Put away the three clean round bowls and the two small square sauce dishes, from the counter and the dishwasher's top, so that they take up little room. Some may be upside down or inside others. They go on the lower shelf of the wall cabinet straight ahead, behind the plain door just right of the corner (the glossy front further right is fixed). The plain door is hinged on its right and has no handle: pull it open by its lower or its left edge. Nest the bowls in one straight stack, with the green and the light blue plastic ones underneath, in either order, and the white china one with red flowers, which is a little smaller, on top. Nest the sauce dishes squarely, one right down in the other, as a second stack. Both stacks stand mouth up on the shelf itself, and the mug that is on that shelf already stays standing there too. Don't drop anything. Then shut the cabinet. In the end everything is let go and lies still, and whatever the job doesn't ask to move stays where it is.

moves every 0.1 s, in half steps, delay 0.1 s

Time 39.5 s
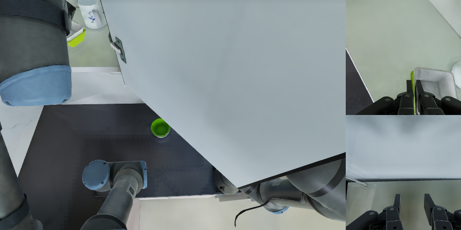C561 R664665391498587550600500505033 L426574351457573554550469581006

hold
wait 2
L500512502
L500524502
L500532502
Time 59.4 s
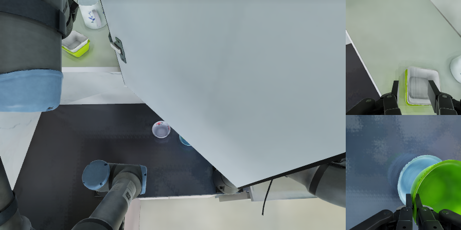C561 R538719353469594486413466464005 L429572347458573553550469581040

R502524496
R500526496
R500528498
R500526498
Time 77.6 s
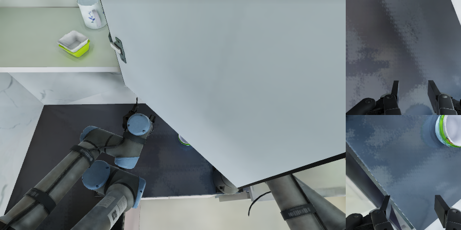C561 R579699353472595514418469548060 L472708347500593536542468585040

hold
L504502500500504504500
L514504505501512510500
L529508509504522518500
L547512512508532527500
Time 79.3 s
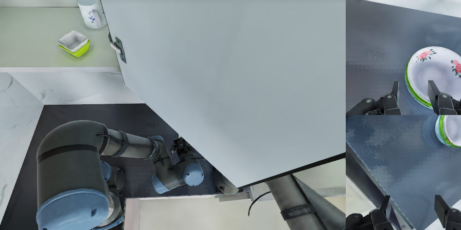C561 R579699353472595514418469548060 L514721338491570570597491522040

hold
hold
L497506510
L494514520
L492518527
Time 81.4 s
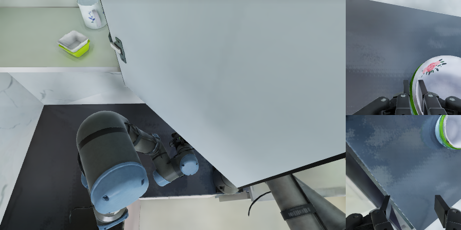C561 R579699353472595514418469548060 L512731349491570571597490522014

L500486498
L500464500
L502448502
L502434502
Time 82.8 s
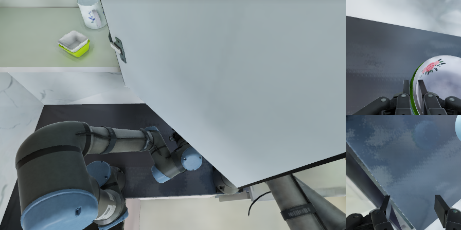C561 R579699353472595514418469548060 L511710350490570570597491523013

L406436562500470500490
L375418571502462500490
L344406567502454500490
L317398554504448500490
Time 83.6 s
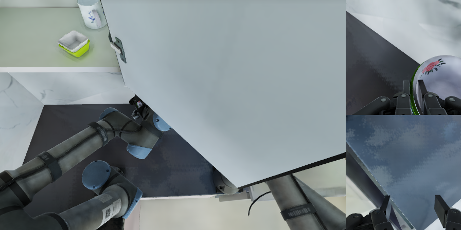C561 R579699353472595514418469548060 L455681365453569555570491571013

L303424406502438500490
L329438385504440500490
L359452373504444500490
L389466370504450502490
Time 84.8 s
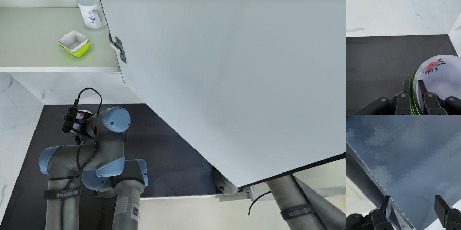C561 R579699353472595514418469548060 L403664321427567513508489599013

hold
L500490500
L496460496502498498490
L493418491
L489378483502496496490
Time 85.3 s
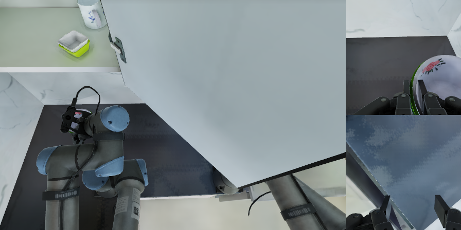C561 R579699353472595514418469548060 L403659321427567513507488599013

L488348475502496498490
L491324461
L498310450502496502490
L510304437504496504490
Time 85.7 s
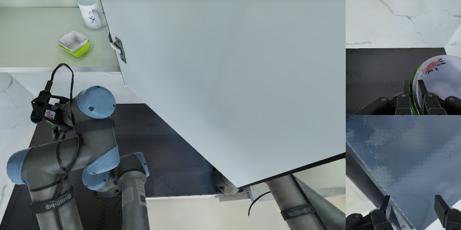C561 R579699353472595514418469548060 L401630315427568513505487599013

L522308430503496506490
L535320427503498508490
L546336430501496512490
L552360436501498512490
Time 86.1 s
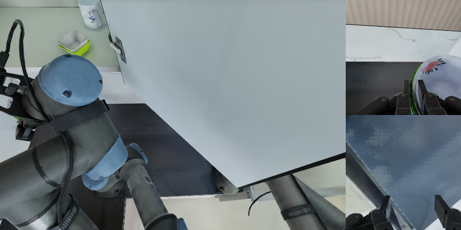C561 R579699353472595514418469548060 L406595302424564513503484599013

L551388448497498512490
L544418462497500510490
L530450479497498506490
L513480491
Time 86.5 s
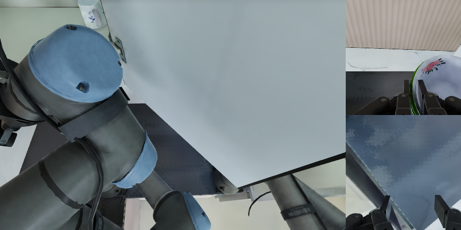C561 R579699353472595514418469548060 L415576293420558511503486599013

L502496500
hold
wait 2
L483494535498508498490
L445478618495528490490
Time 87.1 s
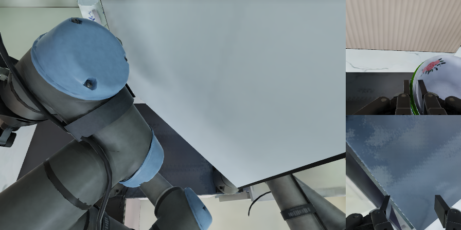C561 R579699353472595514418469548060 L416574293419558511503486599013

L404466720489550483490
L383468785486564479490
L423484688491542487490
L439496667495540490490
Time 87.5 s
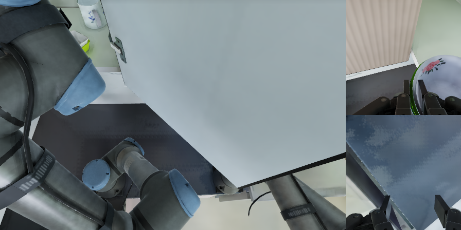C561 R579699353472595514418469548060 L400569331432567529531490595013

L457498619499528494490
L461500599497522494490
L492500523
hold
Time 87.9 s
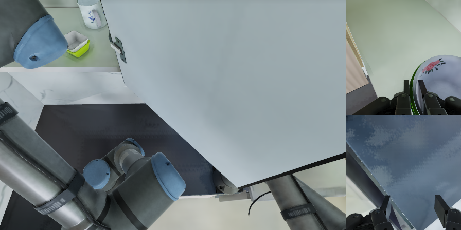C561 R579699353472595514418469548060 L392569351440571538545490589013

hold
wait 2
L500512500
L502524500
L502530500
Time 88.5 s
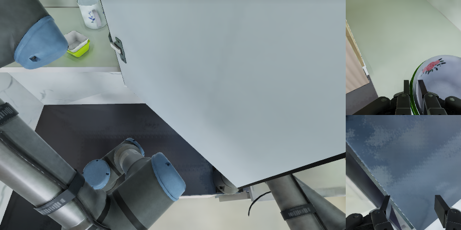C561 R579699353472595514418469548060 L392570351440571538545491589013

L502528498
L500522498
L500516500
L500508500
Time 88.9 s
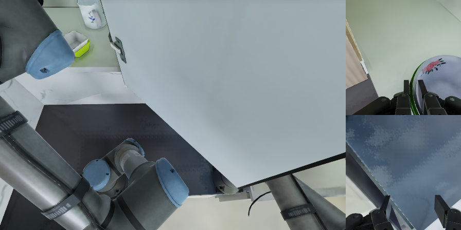C561 R579699353472595514418469548060 L392575351440571538545491589013

L500506500
L500502500502500502516
L500500500502500502516
L500498500500500500516
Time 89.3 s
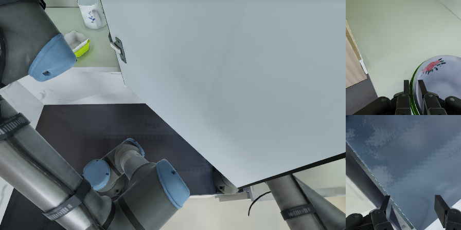C561 R579699353472595514418469548060 L392576351440570538545490589017

L500500500500500500509
hold
hold
hold
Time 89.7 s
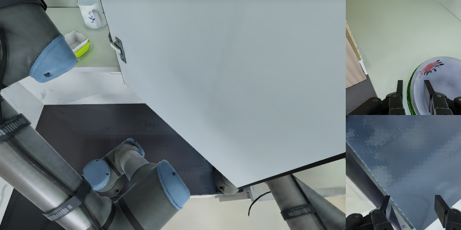C561 R579699353472595514418469548060 L392576351440570538545490589029

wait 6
L506490497
L511478493
L519462488
L521454486
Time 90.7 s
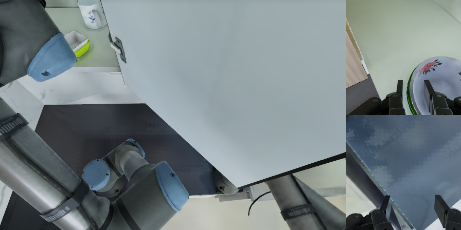C561 R579699353472595514418469548060 L394573350440570538545490589029

L523456486
L519462488
L511480493
L504492498
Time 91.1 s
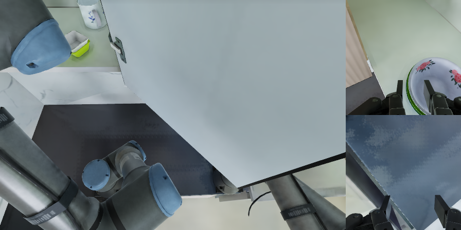C561 R579699353472595514418469548060 L397566347440570538545490589029

hold
hold
hold
hold
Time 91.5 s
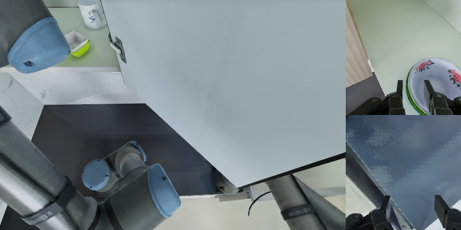C561 R579699353472595514418469548060 L398565347440570538545490589029

L502502498
L514502495506504503500
L531506487514508505500
L550508480521512510500
L565514474527516514500
L579520469531520517500
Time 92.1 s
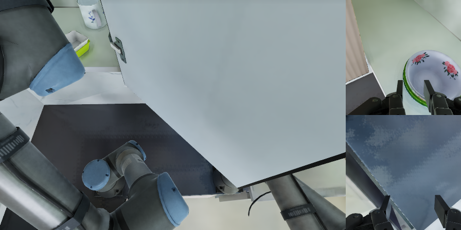C561 R579699353472595514418469548060 L404567345439563548550484585029

L588528464536522519500
L596536460538524521500
L600544459542526526500
L602554457544528530500
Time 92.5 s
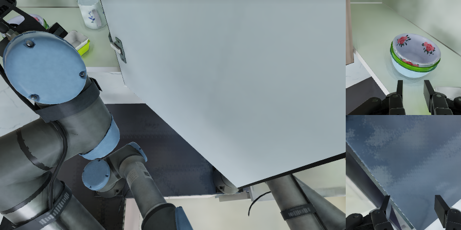C561 R579699353472595514418469548060 L420572338441542569564473572029

L602564457543530532500
L600574459543530532500
L598580462543530534500
L591586466543530534500
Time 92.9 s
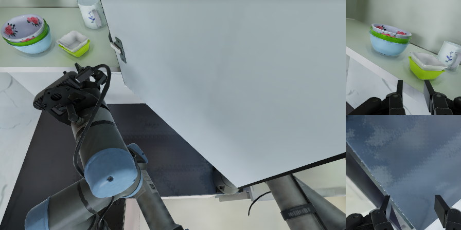C561 R579699353472595514418469548060 L438585331450509586582471550029

L585590471541528536500
L574590476537526533500
L566586482535522531500
L555580487532518529500
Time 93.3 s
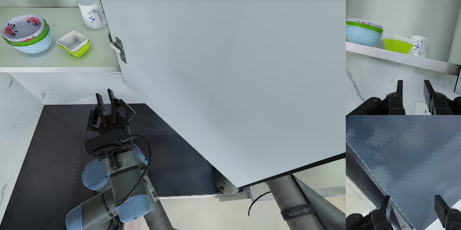C561 R579699353472595514418469548060 L453601326468477592594480528029

L547572490528516527500
L537560495520512522500
L526544496515510515500
L516526499509506509500
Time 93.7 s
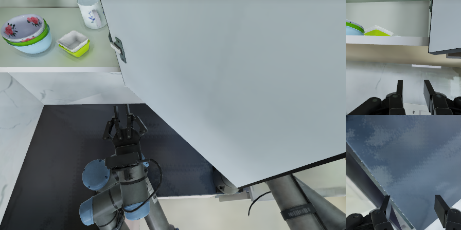C561 R579699353472595514418469548060 L461614325482458589598492516029

L506512499506502505500
hold
hold
hold
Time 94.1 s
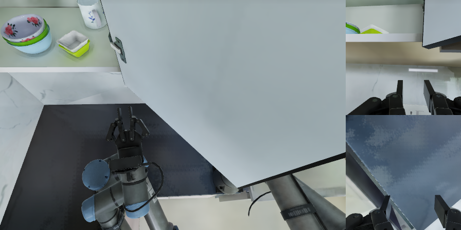C561 R579699353472595514418469548060 L463616325484455588599494515029

hold
L508494499502502500500
L527480494510508503500
L555460487518516506500
L580450483523522508500
L598450483525526512500
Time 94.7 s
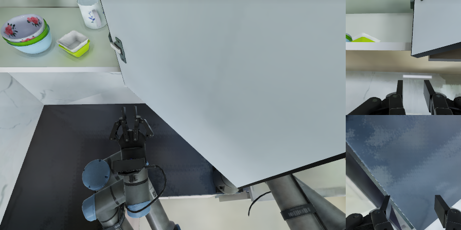C561 R579699353472595514418469548060 L469612323491448585600496508029

L608460485525528516500
L607474489520528520500
L597488494514524519500
L576498499509518517500
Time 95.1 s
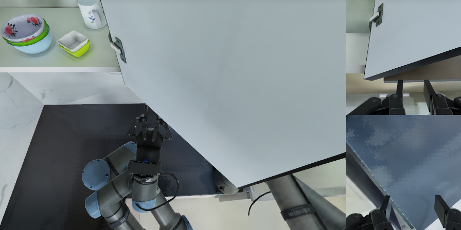C561 R579699353472595514418469548060 L488605321511436576599506490029

L550502502503512510500
L522502502502506504500
L506500501
hold
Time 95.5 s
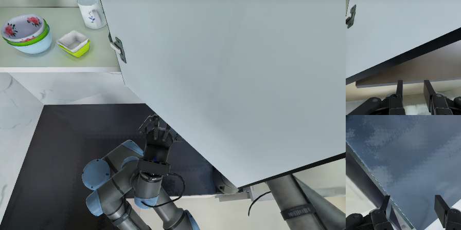C561 R579699353472595514418469548060 L497606321521435573598513484029

hold
hold
L500486504498500502471
L501472506498500502471
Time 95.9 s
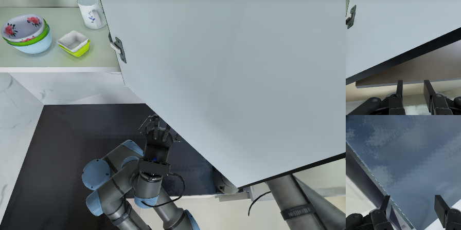C561 R579699353472595514418469548060 L497605321521435573598513484029

L504464504498500502471
L504468502500500500487
L502474500
L500480500
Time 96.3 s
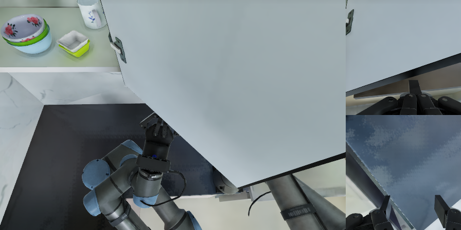C561 R579699353472595514418469548060 L497600322521436574598513484000

L496488496
L493494491
L491498487
L491500489
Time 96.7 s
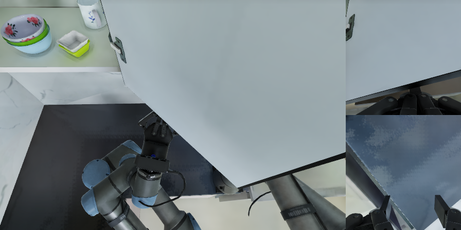C561 R579699353472595514418469548060 L496597321521436574598513484000

L491500491
L493500493
L493500493
L493498491502498500500
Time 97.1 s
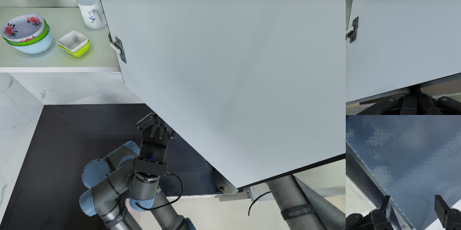C561 R579699353472595514418469548060 L495598319521436574598513484000

L491498489
L491498489502498498500
L487500485502498498500
L487500483504498498500
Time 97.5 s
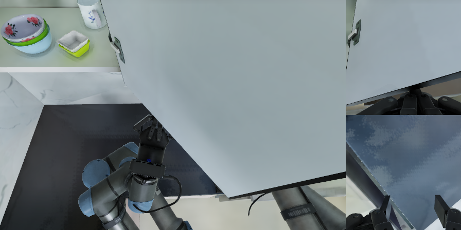C561 R579699353472595514418469548060 L493597318520435574598513485000

L482500478504496498500
L478498478504496498500
L483498482
L481498484502498498500
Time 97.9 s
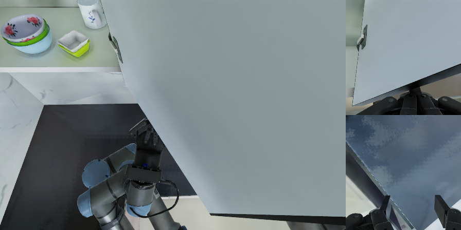C561 R579699353472595514418469548060 L490597315518434573598512487000

L479498486502496498500
L471498483502496496500
L470498481504494496500
L469498483502496496500
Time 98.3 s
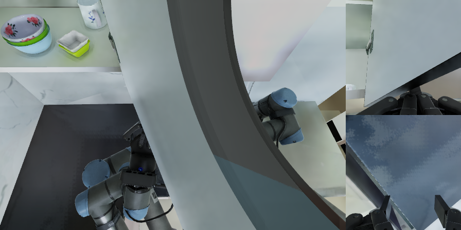C561 R579699353472595514418469548060 L486597312515432572599511489000

L471500485502496498500
L469498487502496496500
L469498491502496496500
L466498493500494496500
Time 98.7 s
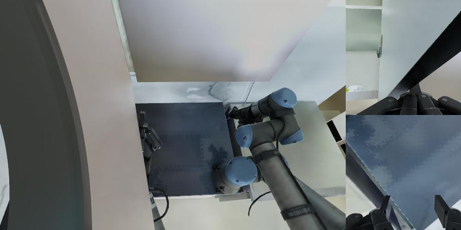C561 R579699353472595514418469548060 L480597309512431571599509492000

L466498493
L468500493500494498500
L468498495
L468498497500494496500
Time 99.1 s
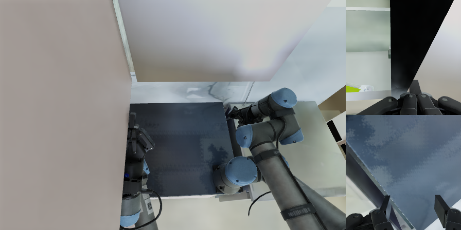C561 R579699353472595514418469548060 L474596308509431572600507495000

L466498501499494494500
L466498503499492492500
L465498505499494494500
L465498505499494494500
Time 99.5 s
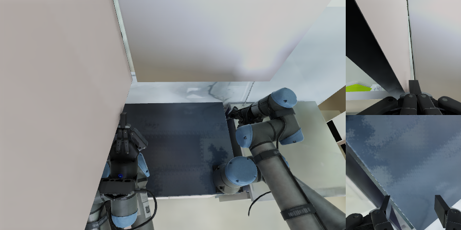C561 R579699353472595514418469548060 L468596308503431572600504499000

L465498505499494494500
L467498507499492492500
L469500511499492492500
L469500513499490492500
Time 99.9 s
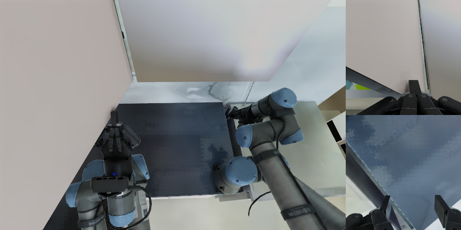C561 R579699353472595514418469548060 L462595309497432573600499503000

L469500515499490492500
L469500515499492492500
L469498513499492492500
L469500515499492494500
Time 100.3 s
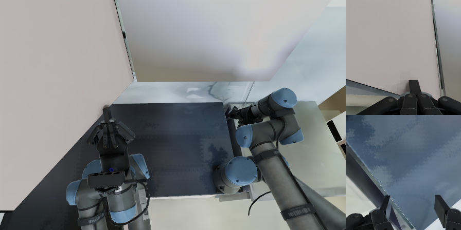C561 R579699353472595514418469548060 L457595312490432573599494509000

L470498517499490494500
L472500520499492494500
L470500519499490492500
L472500518499492494500
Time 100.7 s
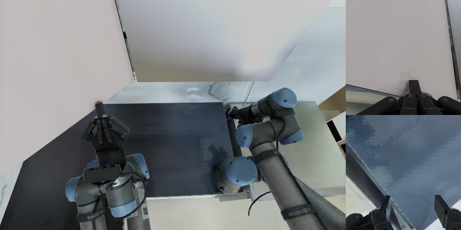C561 R579699353472595514418469548060 L451595315483434573599490514000

L472500518499490494500
L472500520499492494500
L470500519499492494500
L470500519499492494500
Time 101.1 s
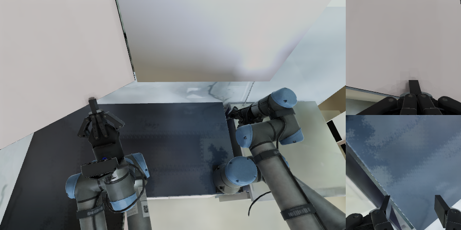C561 R579699353472595514418469548060 L446595318476435572597487520000

L472500520498492496500
L472500520498492496500
L472500520496492496500
L474502520497492494500
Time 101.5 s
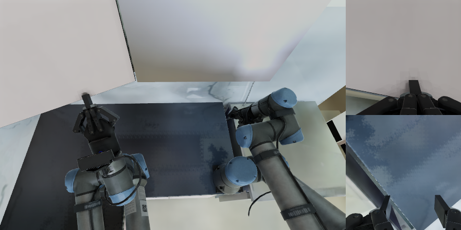C561 R579699353472595514418469548060 L441594322471436571596484525000

L478500516498492496500
L480498516500494496500
L483498515500494498500
L483498515498496496500
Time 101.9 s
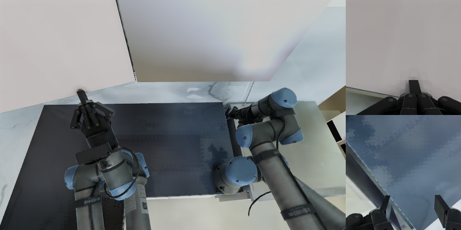C561 R579699353472595514418469548060 L437595325466438571594481529000

L485498513498496498500
L487498511500496498500
L489500509
L489500507500496498500
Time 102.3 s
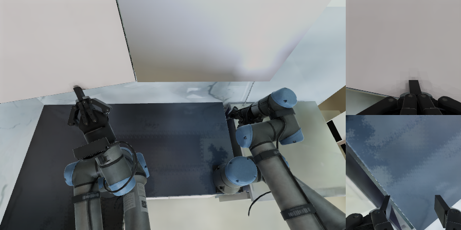C561 R579699353472595514418469548060 L434594327463439570593480532000

L491502509
L491500507498496498500
L495498506
L493498505
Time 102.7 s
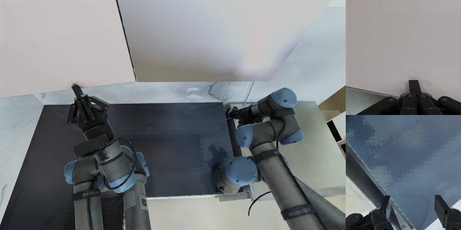C561 R579699353472595514418469548060 L433595329461440570592479534000

L495498506500500498500
L495500506
L496500504500498498500
L498498504
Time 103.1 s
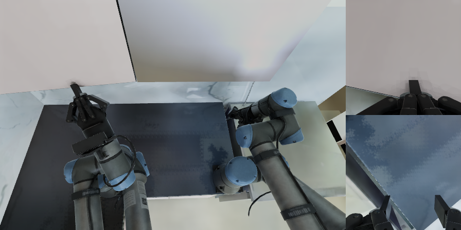C561 R579699353472595514418469548060 L432595330460440570591478534000

L496498504
L498500504
L496500504500498500500
L498500502
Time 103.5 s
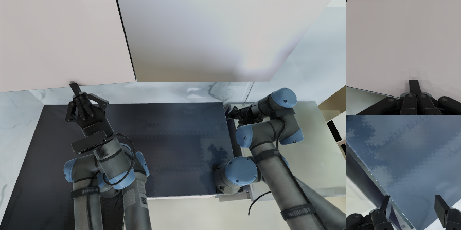C561 R579699353472595514418469548060 L431594330459440569591478535000

L498500502
L500498502
L498500504500498498500
L498500504
